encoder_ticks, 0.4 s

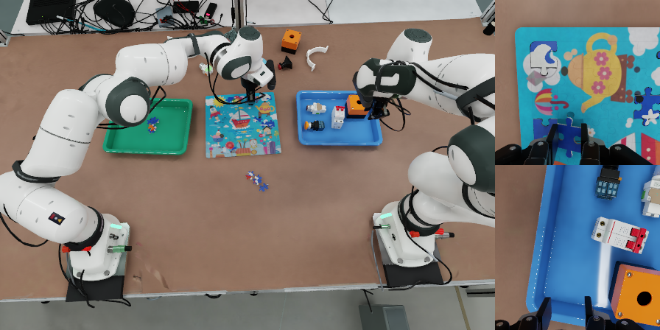R joints -36 -24 52 -157 30 137 -107, 370 -449 152, 0 0 -100, 99 14 0, 36. L joints -30 64 -27 -63 28 121 31, 540 -21 28, -1 0 -100, -100 -2 1, 25. Camera -233 9 1076, 41 0 -91, -4 -100 -1
1633,1774,2640,261,2386,3611,829,36,1707,2771,1743,1334,2365,3420,2402,25

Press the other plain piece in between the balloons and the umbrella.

1633,1774,2640,261,2386,3611,829,36,1700,2778,1751,1336,2368,3426,2379,15
